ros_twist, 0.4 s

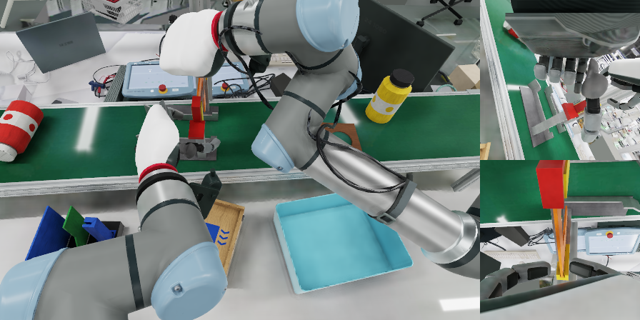R 701 69 416, 48 -11 -87, 8 99 -8, 19, tips -26 102 205, -24 139 208, -33 93 138, -54 91 136, -77 93 132. L 561 71 375, 63 -59 -50, 68 73 0, 92, tips 5 72 206, 4 185 204, 21 107 130, 41 110 127, 63 116 119. Camera 182 11 825, 56 -6 -83, -4 -100 5

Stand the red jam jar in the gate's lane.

right_twist: {linear: {x: 0.002, y: 0.000, z: 0.010}, angular: {x: 0.00, y: 0.00, z: 0.00}}
right_gripper: {position: 0.026}
right_thumb: {thumb_x: 0.000, thumb_y: 0.000, thumb_z: 0.000}
right_index: {index_x: 0.000, index_y: 0.000, index_z: 0.000}
right_middle: {middle_x: 0.000, middle_y: 0.000, middle_z: 0.000}
right_ring: {ring_x: 0.000, ring_y: 0.000, ring_z: 0.000}
right_little: {little_x: 0.000, little_y: 0.000, little_z: 0.000}
left_twist: {linear: {x: 0.000, y: -0.001, z: 0.003}, angular: {x: 0.00, y: -0.01, z: 0.00}}
left_gripper: {position: 0.102}
left_thumb: {thumb_x: 0.000, thumb_y: 0.000, thumb_z: 0.000}
left_index: {index_x: 0.000, index_y: 0.000, index_z: 0.000}
left_middle: {middle_x: 0.000, middle_y: 0.000, middle_z: 0.000}
left_ring: {ring_x: 0.000, ring_y: 0.000, ring_z: 0.000}
left_little: {little_x: 0.000, little_y: 0.000, little_z: 0.000}
